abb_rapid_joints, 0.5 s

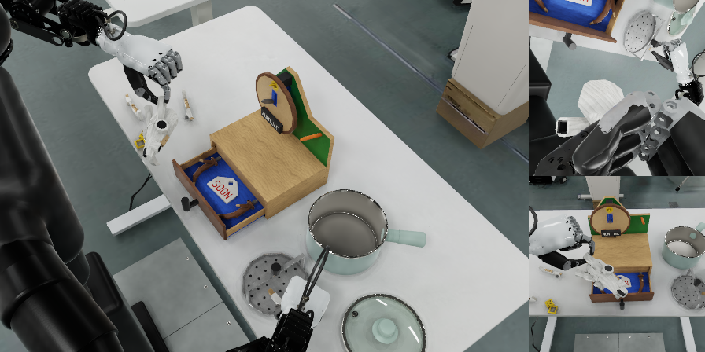R joints 25 -61 33 81 -103 0 24, 341 -319 50, -25 67 -70, 94 35 -1, 10, tips -66 138 176, -68 166 194, -65 125 143, -84 131 130, -103 137 119. L joints -61 68 -17 -114 92 16 -21, 320 76 291, -14 -70 -70, 43 -68 60, 16, tips 38 116 194, 42 167 209, 45 124 154, 66 127 145, 87 134 139. Camera 105 -620 998, 32 50 -81, 84 -55 0
T_ROB_R: MoveAbsJ [24.9,-61.2,32.9,80.7,-102.7,0.1,24.0], vmax, fine, tool0;
T_ROB_R: g_MoveTo 10.5;
T_ROB_R: Set_thumb [-66.0,138.4,176.3];
T_ROB_R: Set_index [-68.0,166.4,194.2];
T_ROB_R: Set_middle [-65.4,125.1,142.7];
T_ROB_R: Set_ring [-83.7,130.9,130.4];
T_ROB_R: Set_little [-102.5,137.2,119.4];
T_ROB_L: MoveAbsJ [-61.2,67.7,-16.6,-113.6,91.8,15.9,-21.0], vmax, fine, tool0;
T_ROB_L: g_MoveTo 16.1;
T_ROB_L: Set_thumb [38.2,116.2,194.4];
T_ROB_L: Set_index [41.7,167.3,208.6];
T_ROB_L: Set_middle [45.4,124.1,154.4];
T_ROB_L: Set_ring [66.1,127.1,145.3];
T_ROB_L: Set_little [86.7,133.9,139.1];

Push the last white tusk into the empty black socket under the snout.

T_ROB_R: MoveAbsJ [41.2,-64.9,35.4,88.5,-102.9,23.4,34.0], vmax, fine, tool0;
T_ROB_R: g_MoveTo 0.0;
T_ROB_R: Set_thumb [-66.1,138.2,176.4];
T_ROB_L: g_MoveTo 0.0;
T_ROB_L: Set_thumb [38.1,116.0,194.4];
T_ROB_L: Set_index [41.7,167.0,208.6];
